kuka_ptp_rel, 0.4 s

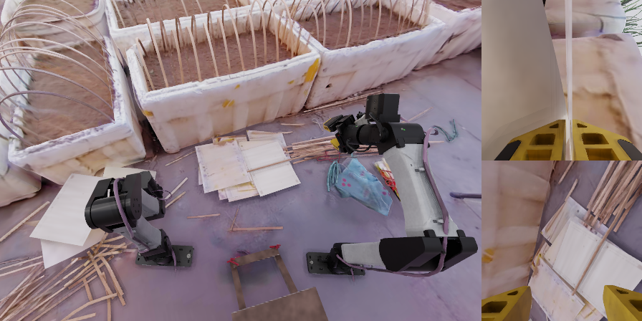R joints 2 82 92 -59 -16 56, 363 -250 305, 61 29 -73, -51 -57 -65, 50. L joints 16 96 10 79 -65 -97, 214 529 127, 14 99 -5, -1 5 100, 2. Camera -90 45 832, 53 1 -85, 4 -100 2

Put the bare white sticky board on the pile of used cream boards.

R: GRIP(50.4)
L: PTP_REL {A1 0.05, A2 -0.12, A3 -0.07, A4 0.01, A5 0.04, A6 0.05}
L: GRIP(0.0)
